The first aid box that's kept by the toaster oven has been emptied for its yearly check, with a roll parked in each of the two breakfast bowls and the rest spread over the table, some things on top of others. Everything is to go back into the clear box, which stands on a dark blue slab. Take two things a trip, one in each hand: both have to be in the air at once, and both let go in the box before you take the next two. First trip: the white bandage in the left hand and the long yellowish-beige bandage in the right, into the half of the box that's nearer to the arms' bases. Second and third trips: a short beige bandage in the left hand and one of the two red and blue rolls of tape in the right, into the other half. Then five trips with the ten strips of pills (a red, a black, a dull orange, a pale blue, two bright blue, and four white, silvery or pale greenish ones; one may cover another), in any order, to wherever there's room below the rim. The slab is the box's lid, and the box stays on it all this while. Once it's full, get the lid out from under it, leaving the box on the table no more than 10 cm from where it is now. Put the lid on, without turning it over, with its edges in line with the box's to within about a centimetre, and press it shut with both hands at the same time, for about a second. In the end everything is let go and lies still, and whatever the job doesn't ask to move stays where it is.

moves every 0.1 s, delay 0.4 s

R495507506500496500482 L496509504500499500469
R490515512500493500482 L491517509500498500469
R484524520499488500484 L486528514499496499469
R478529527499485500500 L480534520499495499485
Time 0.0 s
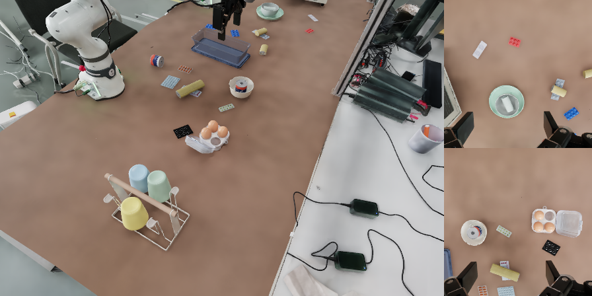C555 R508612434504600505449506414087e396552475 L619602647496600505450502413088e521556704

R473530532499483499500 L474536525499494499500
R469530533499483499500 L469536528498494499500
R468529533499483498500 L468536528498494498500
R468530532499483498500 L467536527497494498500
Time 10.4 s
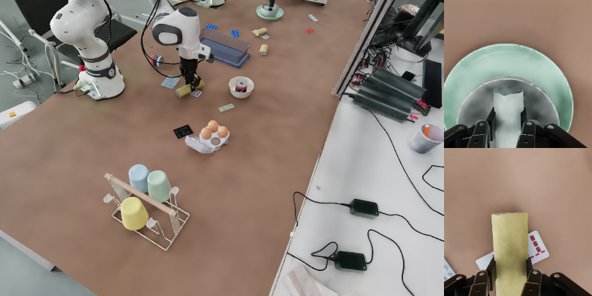C555 R469709485499600500560500420039e397552484 L586708683499600500486500401032e516553711

R504462530501516499490 L482457486500504499490
R506470537501516499490 L474467480500504500490
R508477542501516499490 L468475476500504500490
R509486546502516500490 L464485474500504500490
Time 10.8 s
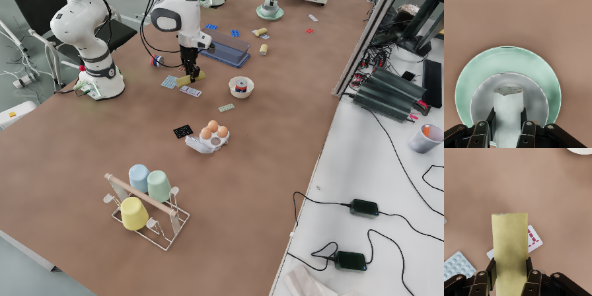C555 R470695487499600499550499413039e385549488 L586695682500600500485500401032e506550715

R511492549502516500490 L463491473501503500490
R511497549502516500490 L462495473501502500490
R512500550502516501490 L463496472501502499490
R513504551503516501490 L463496472500502499490
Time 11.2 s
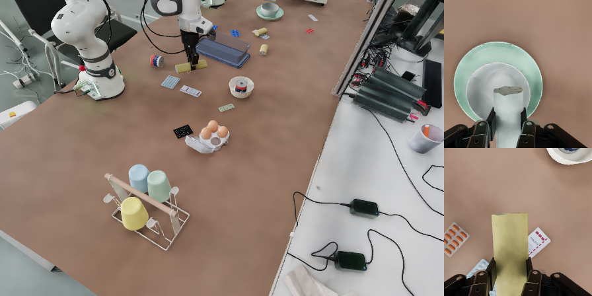C555 R471687496500600498537498407039e378549491 L581687677500600499480499402032e497549718

R515506552503515502490 L464495472500502499490
R516508553503515502490 L464495473500501499490
R516509553503515502490 L465495473500501499490
R517510552502515502490 L465495474501501499490
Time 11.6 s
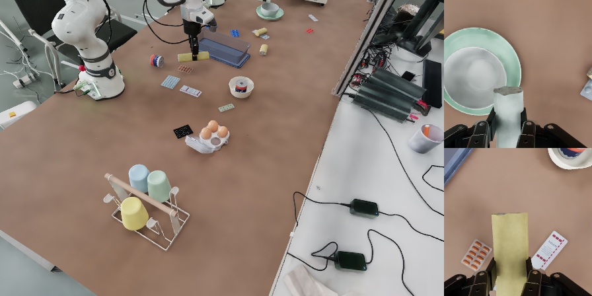C555 R473684509501600497520497402039e377549493 L571687668499600500474500403032e492549718

R517510551501515502490 L465495474501502499490
R517509550501515502490 L464495474501502499490
R517509551502515502490 L464495473500502499490
R517509551502514501490 L465495474500501499490
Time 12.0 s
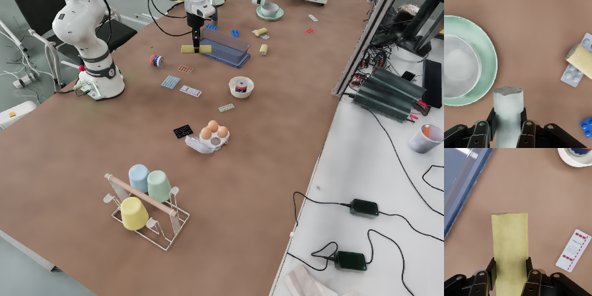C555 R476683523501600499503499400039e382549493 L561687659499600499470499405032e489549719

R517509551501514501490 L465495474500501499490
R517509552501514502490 L466495474501501498490
R516509553501515502490 L466495473501502498490
R517510553502515502490 L467495472500502499490
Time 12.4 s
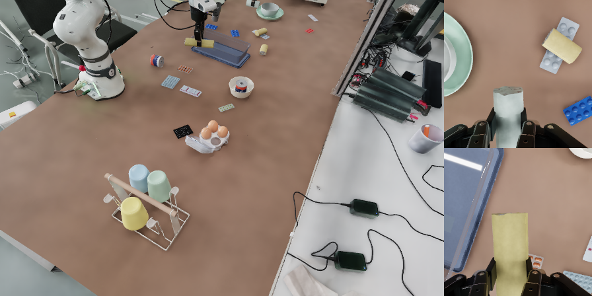C555 R479683536501600499486499401039e389551494 L552687651499600500465499406032e487549719

R517511553502515502490 L467494470500502499490
R517514553502515502490 L469494468500501499490
R517517552501515502490 L468494467500501499490
R516526548501511501490 L468496466500501500490
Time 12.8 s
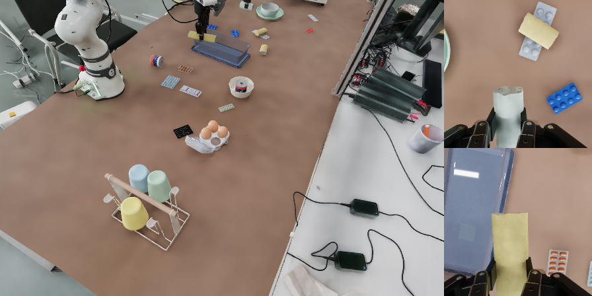C555 R482683550501600498470499404039e396553495 L542687643499600500460500408032e485549718

R516534543501508501490 L467498465500502501490
R514544529501504502490 L468499466
R512547519 L470501468501501502490
R511545512 L474502472
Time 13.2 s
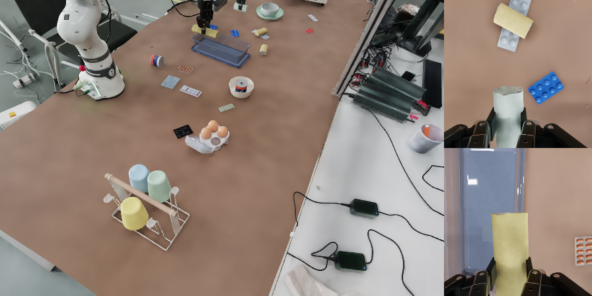C555 R485684563501600499455499411039e405556497 L533686636501600500456500410032e484549718

R509540508 L477503475502500502490
R507533506 L480503478
R506528506 L483503480502499502490
R505524506 L486502482
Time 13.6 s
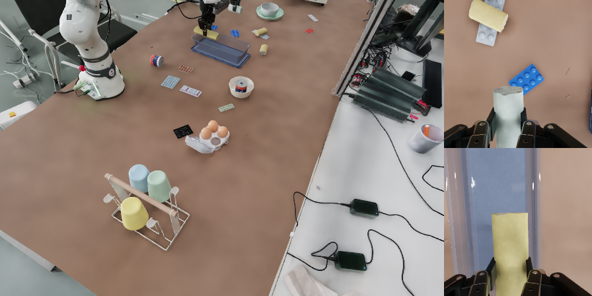C555 R486692570499600498451498413039e413561500 L524685628502600499452500412032e483549717

R505521507 L489502485502499501490
R504520506 L490502487
R503521505 L490502487
R503522504 L489502487502499500490
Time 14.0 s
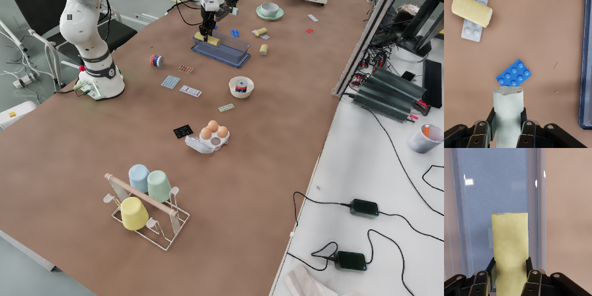C555 R487699570499600498450498413039e418564501 L519685624501600499451499413032e485549714

R502522504 L489502487
R502520504 L492502489
R501517505 L494502491
R501515505 L497502492
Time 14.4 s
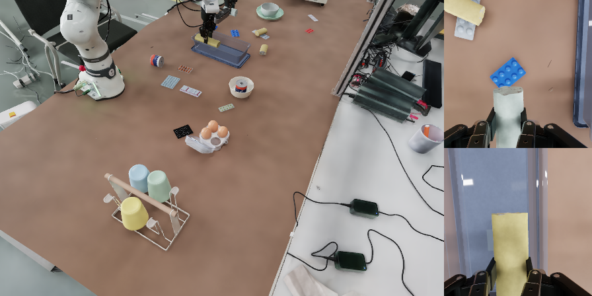C555 R487701570499600498450498413039e419565501 L517685622500600499450499413032e486549713

R501514505 L497501493
R501513505 L497501493
R501513505 L498501494
R500513504 L499502496
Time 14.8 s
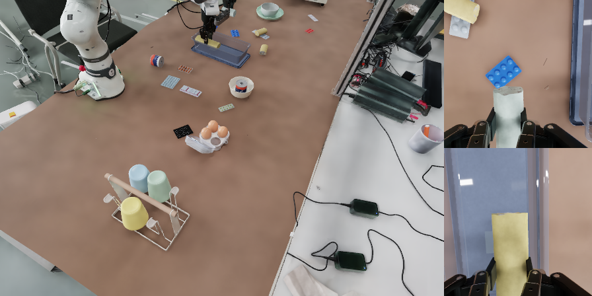C555 R487703569499600498450498413039e420566502 L515685620500600499450499414032e486549712

R500510503 L500502498
R500505501
L502500501
R501497500 L502498501
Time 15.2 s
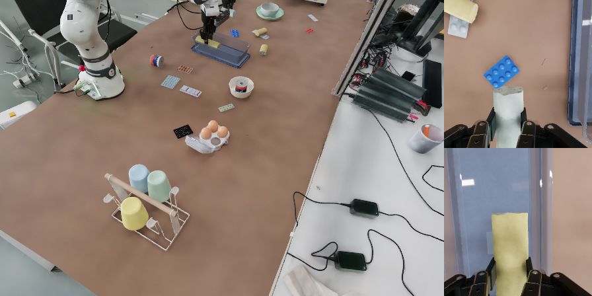C555 R487705570499600499451499413039e421567502 L515685619500600500450500413032e487549711

R501496500 L502498501
R501496500 L501498501
R501496500 L501498501
R501496499 L500498501
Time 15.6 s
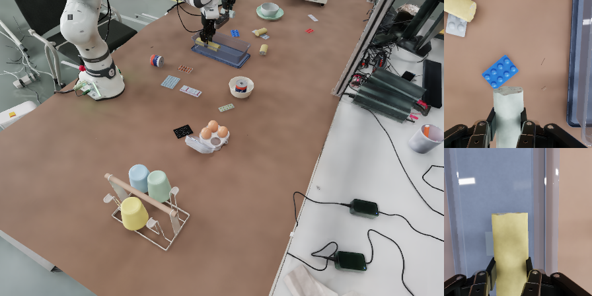C555 R487707571499600500451499413039e423568502 L514686618500600501451500413032e488549710

R501496499 L500498501
R500497499 L500498502
R500498499 L501498502
L501498502
L501498502
L501498501
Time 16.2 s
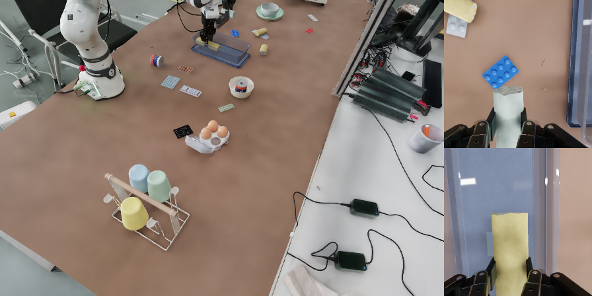C555 R487707571500600500451500413039e423568502 L515686618500600501451500413032e488549710

L501498501
R498500499 L501499501
L501499501
L500499502
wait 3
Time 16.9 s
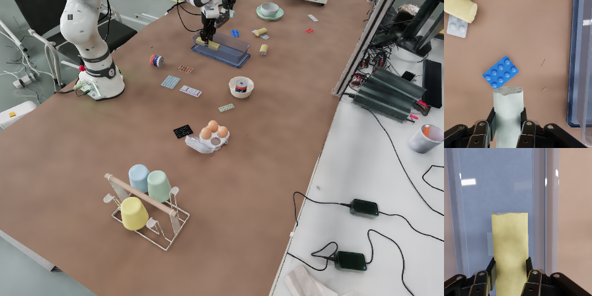C555 R488706571500600500451500413039e422568502 L515686618500600500451500413032e488549710

L500502501
L500502501
R500500500500500500514 L500502502
R500500500500500500509 L499502502
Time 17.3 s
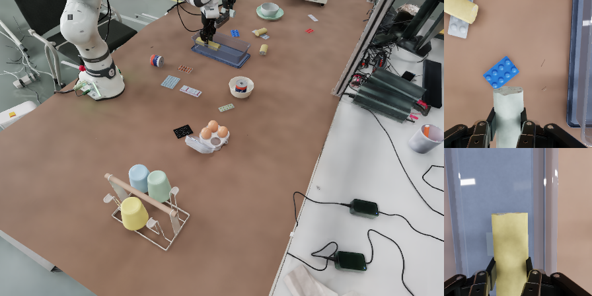C555 R487706571499600500451499413039e422568502 L515685618500600500451500413032e488549710

R500500500500500500509 L500501501
hold
R501491503
R502481505
R503467506501499500527
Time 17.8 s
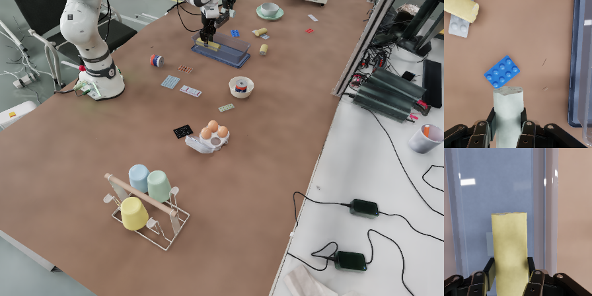C555 R487706571500600500451499413046e422568502 L515686619500600501451501413032e488549710

R503457507501499500527
R505457497502493501525
R508461486502487502512
R513473473502483503500 L493500491
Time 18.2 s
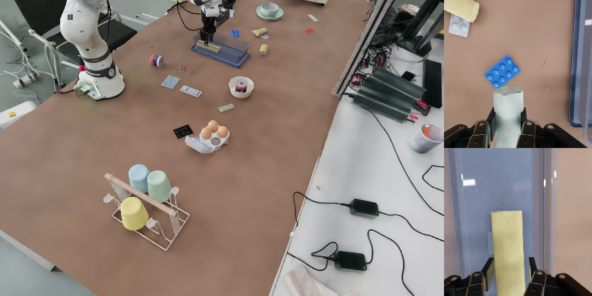C555 R488704571500600499451499413049e421567502 L515686619500600501451501413032e488549710

R517484465503481503500 L487500483
R519494462503480503500 L478501473
R518500461503479503500 L472501463
R516502461503479503500 L468502456
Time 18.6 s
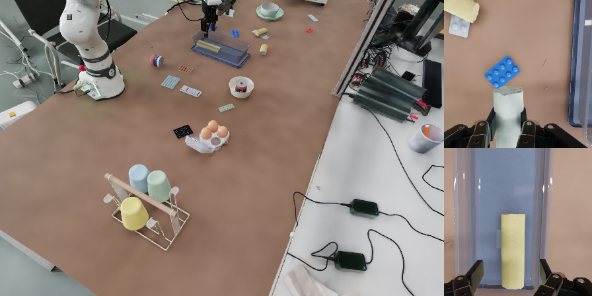C555 R491690568502600497460498408074e415562500 L515685619500600501451501413032e488549711

R514502462503479503500 L466505452
R514501463503479503500 L466508450501498504490
R514501463503479503500 L466510450502498504490
R515501463503479502500 L466511451503498505490
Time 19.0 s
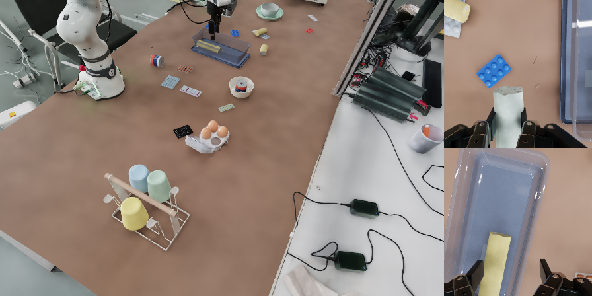C555 R497688557502600497477497403074e414561496 L510684614503600499449500414032e487550710

R516501463504479502500 L466511451503498505490
R517500463504479502500 L466512451503497504490
R518501463504479502500 L466513452503497504490
R519501464504479502500 L467521454503497504490
